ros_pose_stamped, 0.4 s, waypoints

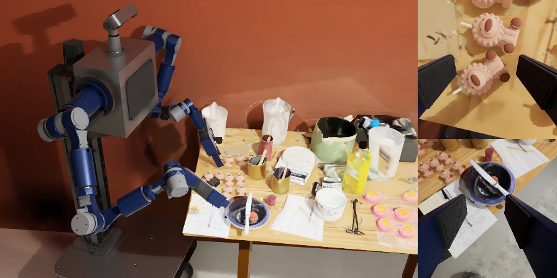R 475 -205 165, 32 55 -77, 87 -50 0, 45. L 330 196 24, 35 18 -92, 46 -89 0, 74. Camera 872 -1410 1286, -28 78 -56, 94 34 0
right_pose: {position: {x: 0.4752, y: -0.2053, z: 0.1648}, orientation: {x: -0.815, y: -0.469, z: -0.294, w: 0.170}}
right_gripper: {position: 0.0453}
left_pose: {position: {x: 0.3301, y: 0.1958, z: 0.0245}, orientation: {x: -0.951, y: -0.232, z: -0.197, w: 0.046}}
left_gripper: {position: 0.0737}

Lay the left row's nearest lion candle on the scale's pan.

right_pose: {position: {x: 0.4751, y: -0.2051, z: 0.1648}, orientation: {x: -0.815, y: -0.469, z: -0.294, w: 0.170}}
right_gripper: {position: 0.0459}
left_pose: {position: {x: 0.3298, y: 0.1958, z: 0.0222}, orientation: {x: -0.951, y: -0.232, z: -0.197, w: 0.046}}
left_gripper: {position: 0.0497}
